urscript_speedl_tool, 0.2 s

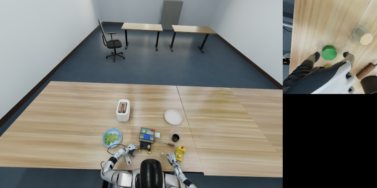R 301 1121 220, 17 98 12, -32 -6 94, 50, tips 10 68 137, 11 133 135, -5 80 89, -20 82 88, -33 86 82. L -17 1130 275, 36 88 -32, 68 -1 74, 70, tips -11 59 136, -15 147 129, 7 81 87, 20 83 85, 34 87 79. Camera 1147, 2 74 68, 100 -3 0

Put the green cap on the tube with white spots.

speedl(in_tool([0.007, -0.003, 0.034, 0.00, 0.00, 0.00]), a=5) # right
rq_move(108) # right
set_thumb([0.000, 0.000, 0.000]) # right
set_index([0.000, 0.000, 0.000]) # right
set_middle([0.000, 0.000, 0.000]) # right
set_ring([0.000, 0.000, 0.000]) # right
set_little([0.000, 0.000, 0.000]) # right
speedl(in_tool([0.000, 0.000, 0.000, 0.00, 0.00, 0.00]), a=5) # left
rq_move(57) # left
set_thumb([0.000, 0.000, 0.000]) # left
set_index([0.000, 0.000, 0.000]) # left
set_middle([0.000, 0.000, 0.000]) # left
set_ring([0.000, 0.000, 0.000]) # left
set_little([0.000, 0.000, 0.000]) # left
